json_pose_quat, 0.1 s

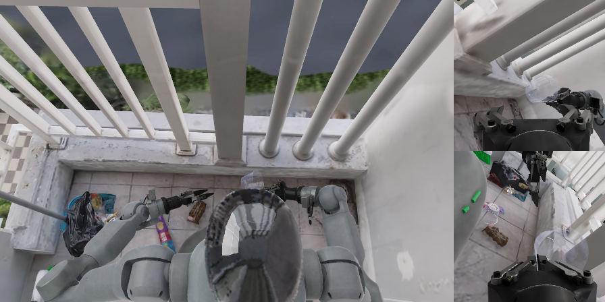R 328 -76 278, 21 85 -48, 83 10 55, 2. L 315 123 296, 35 -92 -20, -36 -33 87, 90. Camera -4 30 1555, 37 2 -93, 1 -100 -1
{"right": {"position": [0.328, -0.076, 0.278], "rotation": [0.163, -0.465, -0.724, -0.484], "gripper": 0.002}, "left": {"position": [0.315, 0.123, 0.296], "rotation": [0.578, 0.773, -0.043, 0.257], "gripper": 0.090}}

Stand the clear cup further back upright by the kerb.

{"right": {"position": [0.328, -0.080, 0.265], "rotation": [0.139, -0.456, -0.755, -0.450], "gripper": 0.000}, "left": {"position": [0.309, 0.141, 0.278], "rotation": [0.540, 0.797, -0.077, 0.259]}}
